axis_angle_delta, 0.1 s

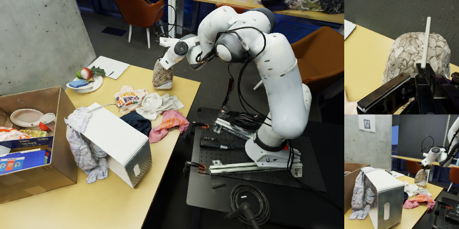R 604 -466 213, 38 -59 -71, -91 -37 -18, 8. Camera 344 528 980, 13 -59 -79, -98 -22 0

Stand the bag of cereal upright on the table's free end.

position: 1.8 -0.6 -0.5; rotation: -0.77 0.06 0.63 2.3; gripper: 0.0
